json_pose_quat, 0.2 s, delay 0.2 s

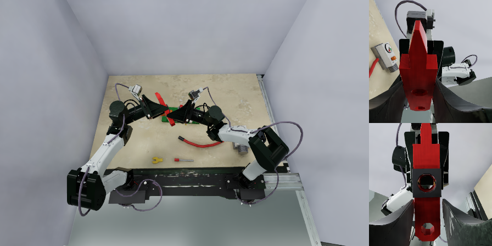R 238 73 309, 24 94 24, 38 14 -92, 38. L 262 93 322, 45 -89 5, -38 -13 91, 36. Camera -163 8 966, 48 0 -88, -1 -100 -1
{"right": {"position": [0.238, 0.073, 0.309], "rotation": [0.754, -0.616, -0.028, -0.228], "gripper": 0.038}, "left": {"position": [0.262, 0.093, 0.322], "rotation": [0.658, 0.687, 0.017, 0.308], "gripper": 0.036}}

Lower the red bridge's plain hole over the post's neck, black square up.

{"right": {"rotation": [0.754, -0.615, -0.027, -0.228], "gripper": 0.020}, "left": {"gripper": 0.026}}
